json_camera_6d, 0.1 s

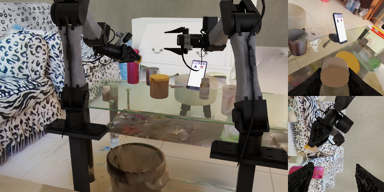R 97 -233 1163, -98 -5 19, -1 -96 -28, 65. L -36 -169 1247, 87 22 45, 46 -3 -88, 39. Camera 412, 0 -95 -32
{"right": {"position": [0.097, -0.233, 1.163], "rotation": [-0.192, 0.277, -0.941, -0.005, -0.960, -0.281], "gripper": 0.065}, "left": {"position": [-0.036, -0.169, 1.247], "rotation": [0.183, -0.974, 0.134, 0.464, -0.034, -0.885], "gripper": 0.039}}

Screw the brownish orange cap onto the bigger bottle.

{"right": {"position": [0.096, -0.226, 1.166], "rotation": [-0.189, 0.263, -0.946, -0.005, -0.964, -0.267], "gripper": 0.065}, "left": {"position": [0.014, -0.238, 1.186], "rotation": [0.062, -0.974, -0.217, 0.108, 0.222, -0.969], "gripper": 0.000}}
